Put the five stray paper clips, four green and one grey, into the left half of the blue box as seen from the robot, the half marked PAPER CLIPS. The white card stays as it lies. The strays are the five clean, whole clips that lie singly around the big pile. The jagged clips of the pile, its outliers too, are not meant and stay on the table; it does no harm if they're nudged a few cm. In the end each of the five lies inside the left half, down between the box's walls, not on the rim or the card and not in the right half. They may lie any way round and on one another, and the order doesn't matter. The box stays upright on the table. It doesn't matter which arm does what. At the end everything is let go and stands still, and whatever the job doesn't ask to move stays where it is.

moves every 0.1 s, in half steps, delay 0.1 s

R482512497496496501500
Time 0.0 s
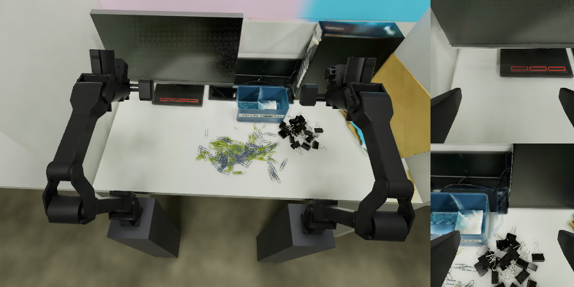C559 R589642385501565576600501499086 L434645391502566575600501497086

R465522492494494501500
R430542484486488500500
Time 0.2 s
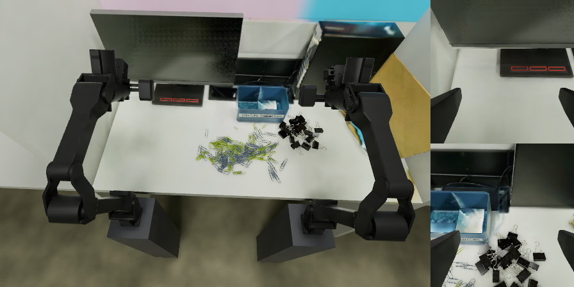C559 R587644385499566575600501500086 L434645391502566575600501497086

R404558478482484501500
R389568475478480500500
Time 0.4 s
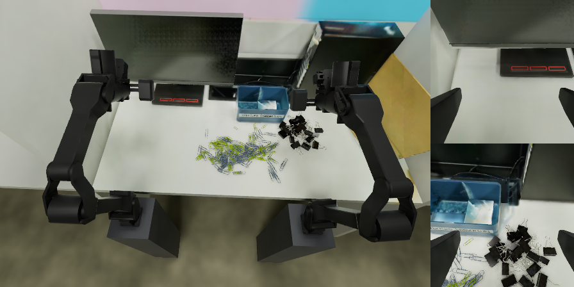C559 R579648383496570572600500505086 L434645391502567575600501497086

R385574474476480500500
R381572474476480498500
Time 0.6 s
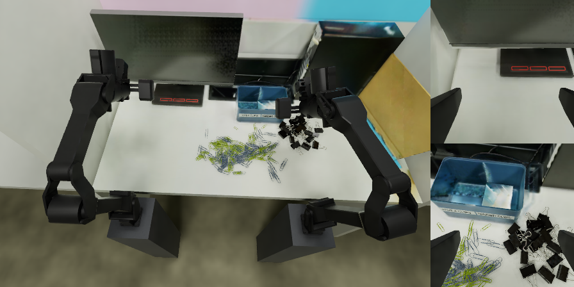C559 R568656380491575565599501513086 L434645391502567575600501497086

R381572474476480496500
R385568474478480496500
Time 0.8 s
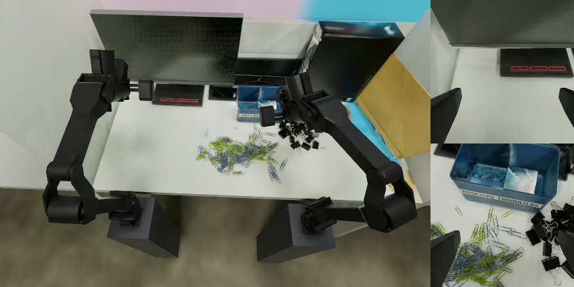C559 R556663377488581558598501520086 L434645391502567575600501497086

R391566475480480497500
R418548482486486498500
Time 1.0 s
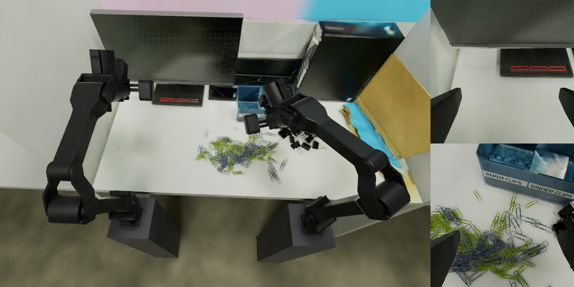C559 R544670374485585550596501527086 L434645391502567575600501497086

R443534488490490496500
R474514496
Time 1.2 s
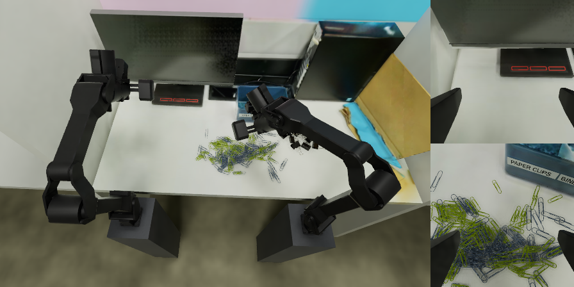C559 R536675372484588545595501531086 L434645391502567575600501497086

R490504498
hold
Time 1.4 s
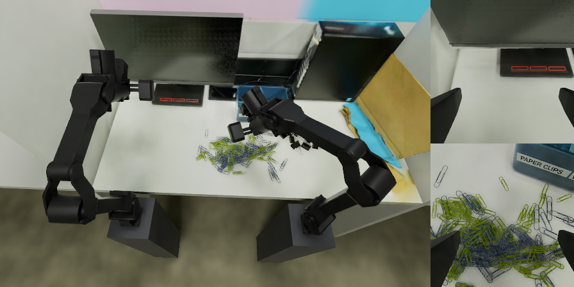C559 R534677372484588544594501533086 L434645391502567575600501497086

hold
hold
R483508507500506502460
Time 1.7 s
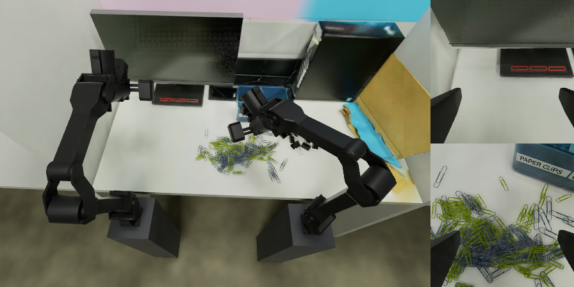C559 R534677372484588544594501533086 L434645391502567575600501497086

R463520512500510502460
R433542523500518502460
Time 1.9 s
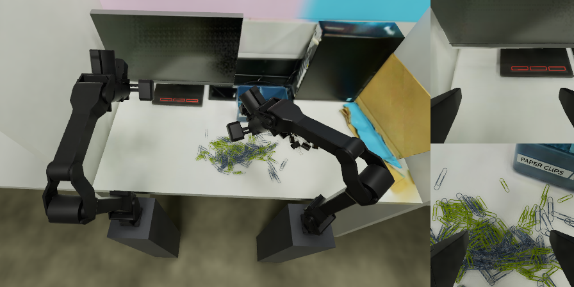C559 R532678372485588544595501530060 L434645391502567575600501497086

R409556531502524500471
R392566536502528500493
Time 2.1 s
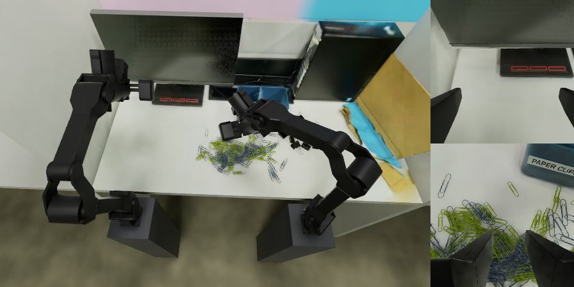C559 R525683375488588545597501524025 L434645391502567575600501497086

R388570538502528502500
R392568538502528502500
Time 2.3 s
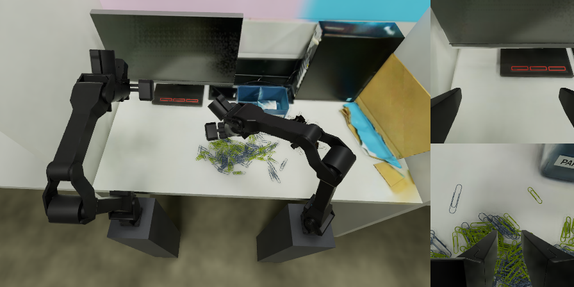C559 R514690378492588547599501515020 L434645391502567575600501497086

R397564535502526500500
R421548525502520500500
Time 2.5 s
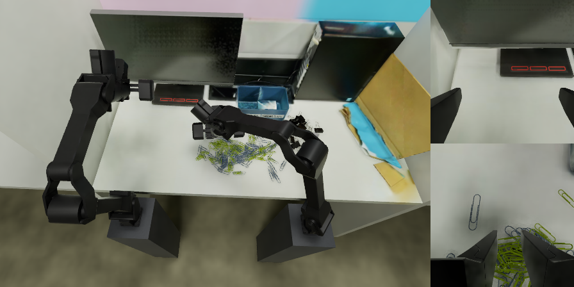C559 R503697382497587549600501505020 L434645391502567575600501497086

R446534517502514500500
R474516510502506500500
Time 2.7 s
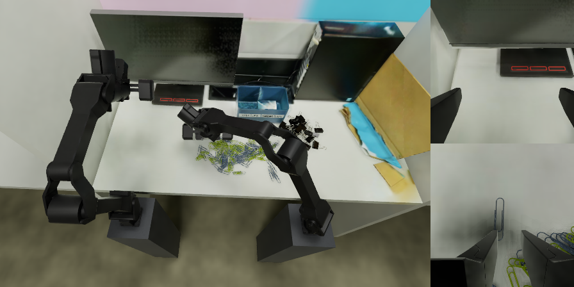C559 R496702384500587549600501498020 L434645391502567575600501497086

R493506503
hold
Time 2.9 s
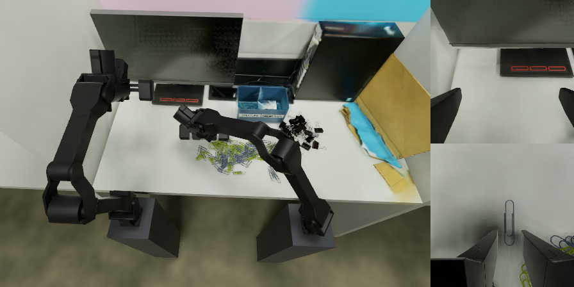C559 R494704385501587550600500497020 L434645391502567575600501497086

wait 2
R502504514
R504512527
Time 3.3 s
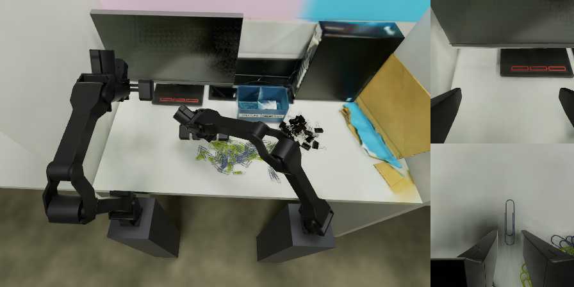C559 R494704385501587550600500497020 L434645391502567575600501497086

R505514529
R502514523
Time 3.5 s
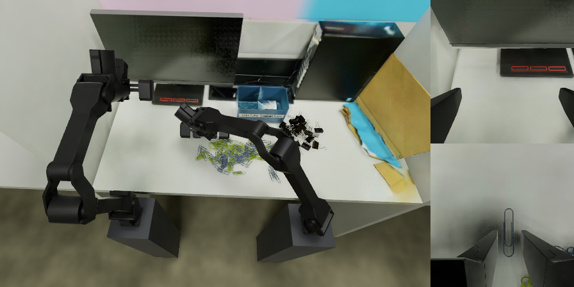C559 R495705388501587550600500497020 L434645391502567575600501497086

R500514512
R499512506
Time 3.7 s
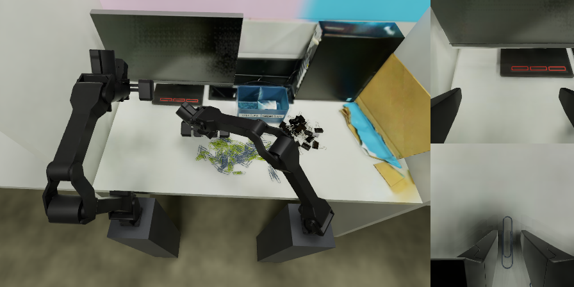C559 R495706390501587550600500497020 L434645391502567575600501497086

R500510500
R500512498
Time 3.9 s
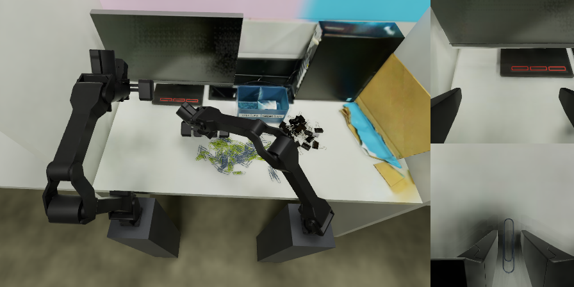C559 R495707391501587550600500497020 L434645391502567575600501497086

R498512498
R500510500
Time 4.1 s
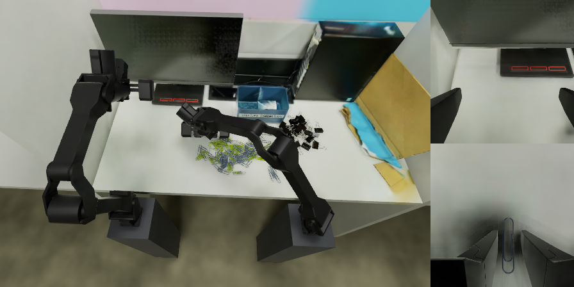C559 R495708391501586550600500497020 L434645391502567575600501497086

R502510500498500500480
R500508498498500500480
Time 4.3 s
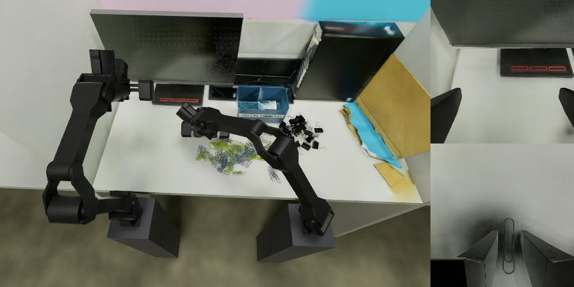C559 R494708391501586551600501497014 L434645391502567575600501497086

R502488498498500500492
R504472499498500498494
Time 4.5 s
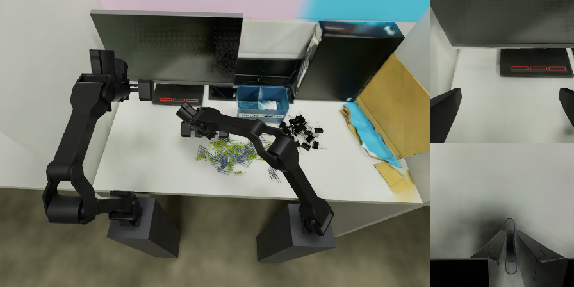C559 R494708391500586550600501497006 L434645391502567575600501497086

R502478500500502500494
R498488502502500500494
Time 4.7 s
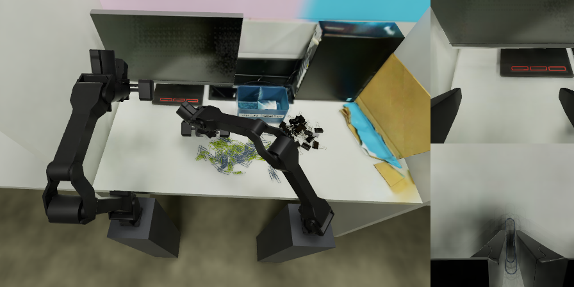C559 R495706390502587549600500497006 L434645391502567575600501497086

hold
hold
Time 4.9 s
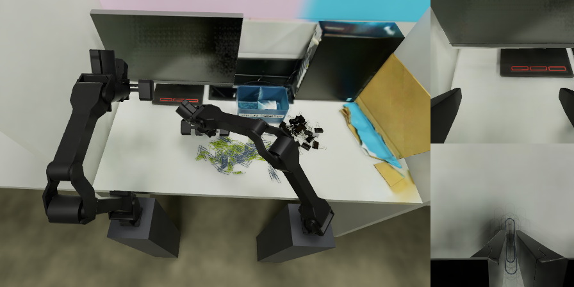C559 R495705391501587550600500497006 L434645391502567575600501497086

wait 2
R513484504
R527468509498498500494
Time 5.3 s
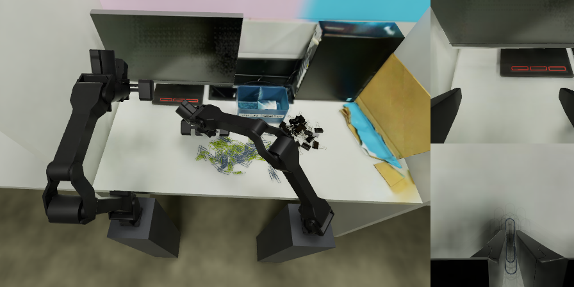C559 R495705391501587550600500497006 L434645391502567575600501497086

R555442522496494501494
R576424531496492501494
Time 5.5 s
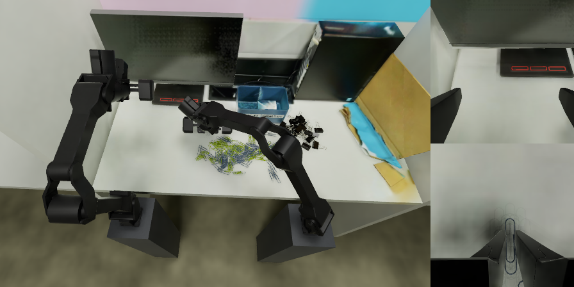C559 R498701392501587549600500498006 L434645391502567575600501497086

R595416539496490499494
R601416540496490499494
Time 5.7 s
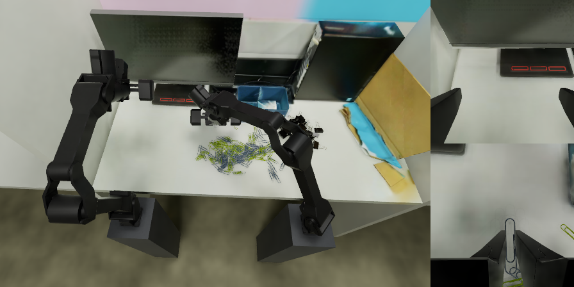C559 R507692396499588548600501501006 L434645391502567575600501497086

R600430541492490499494
R597442547492490499494
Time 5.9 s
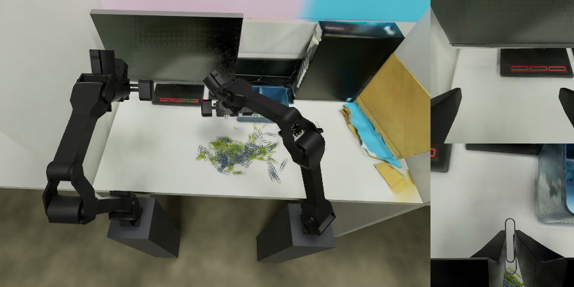C559 R517684400497589546600501504006 L434645391502567575600501497086

R587474560486492498494
R575500572482492497494
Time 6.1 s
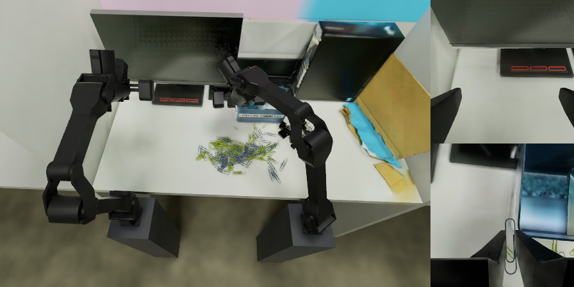C559 R526679406496590543600501507006 L434645391502567575600501497086

R558536567484494499494
R541558556486496500494
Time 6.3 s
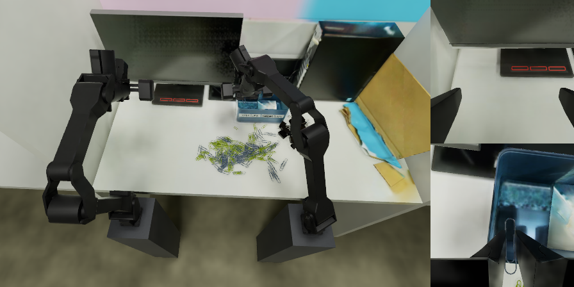C559 R533680413496593537600501509006 L434645391502567575600501497086

R530580540488496498494
R526592529488496498494
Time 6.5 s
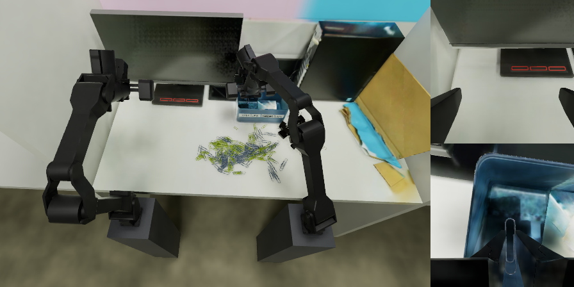C559 R537687418496595532599501510006 L434645391502567575600501497086

R518578515490498498494
R512554510492500499494
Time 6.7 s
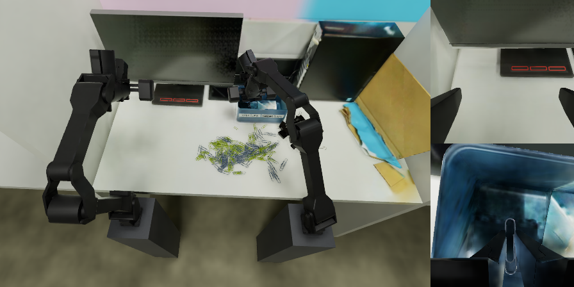C559 R540697420496596528599500511006 L434645391502567575600501497086

R505522505
R502504502
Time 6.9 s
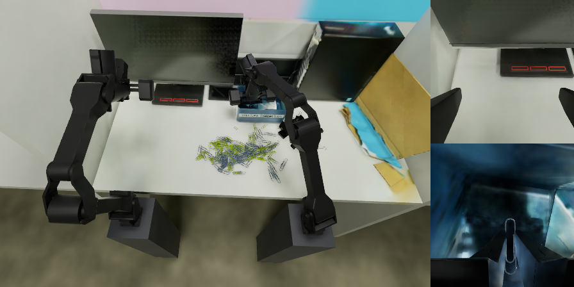C559 R540701421497596526599500511006 L434645391502567575600501497086

hold
hold
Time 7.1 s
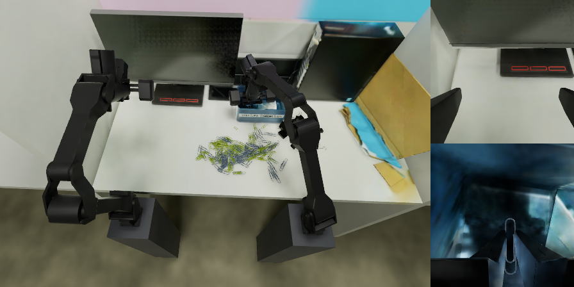C559 R541701421497597526599500511006 L434645391502567575600501497086

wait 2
R500498500502500500514
R500498500502500502512
R496484489502498500511
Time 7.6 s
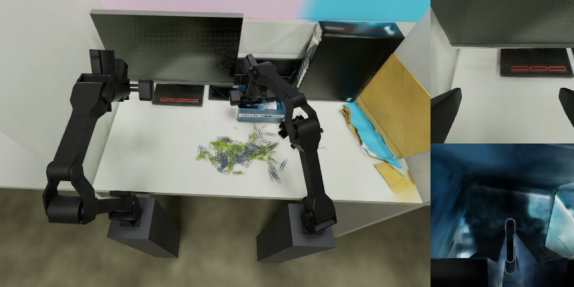C559 R541701421496596526599501511014 L434645391502567575600501497086

R491466482
R484432463508498501485
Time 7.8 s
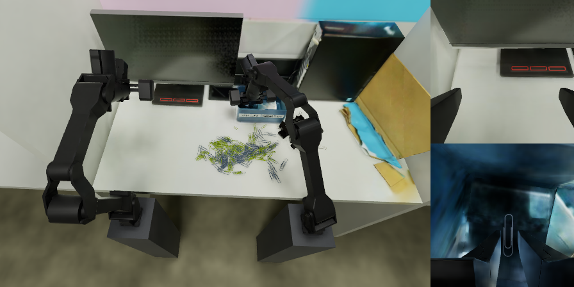C559 R540699420496596527599501512016 L434645391502567575600501497086

R478410448512498502483
R466416437512496502495
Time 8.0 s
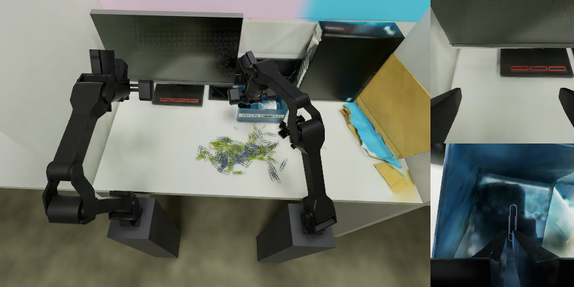C559 R538691416495595529599501513002 L434645391502567575600501497086

R458436434512494502500
R446480422510494502500
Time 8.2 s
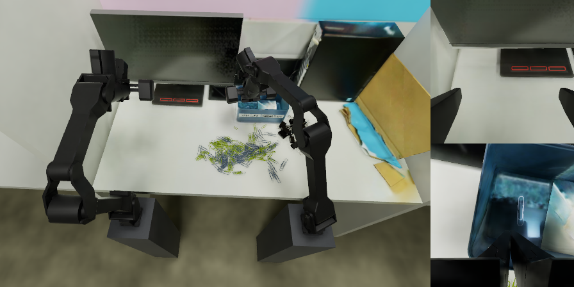C559 R534683409494594534599501515000 L434645391502567575600501497086

R436510414510492502500
R426538408510490504500
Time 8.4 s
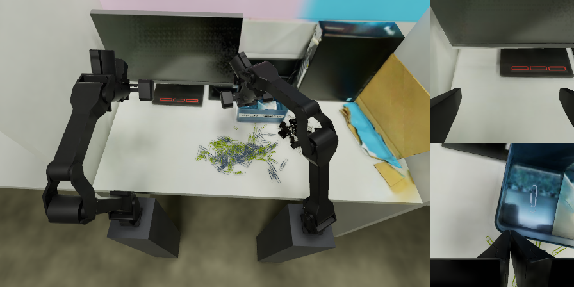C559 R528681401493593537598501518000 L434645391502567575600501497086

R423552406510490504500
R423560406510492504500
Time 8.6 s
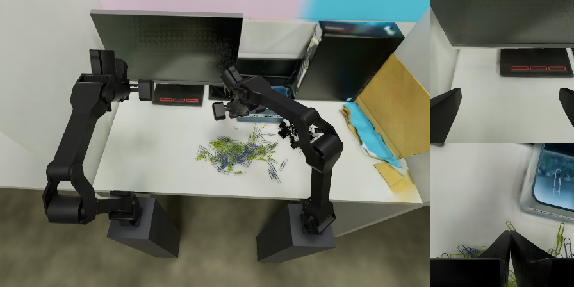C559 R521685392490591540598501522000 L434645391502567575600501497086

R425560406510492504500
R428558411510490504500
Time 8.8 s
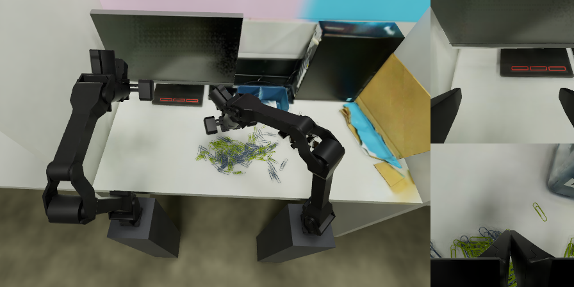C559 R513691382488590542597501525000 L434645391502567575600501497086

R431558415508490503500
R450546439506494501500
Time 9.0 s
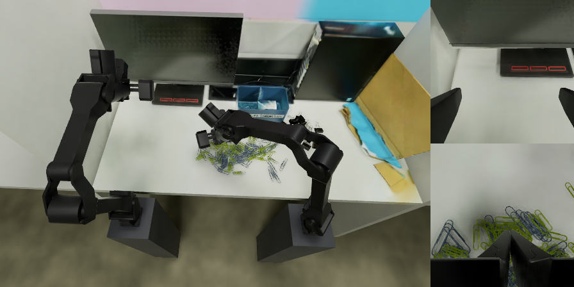C559 R506697373486588545596501529000 L434645391502567575600501497086

R467534458504496501500
R489516482
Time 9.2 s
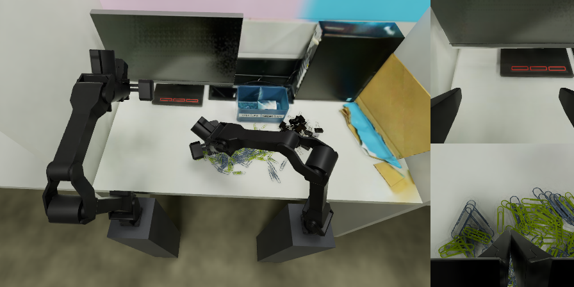C559 R501701367484587546595501531000 L434645391502567575600501497086

R497506493
hold
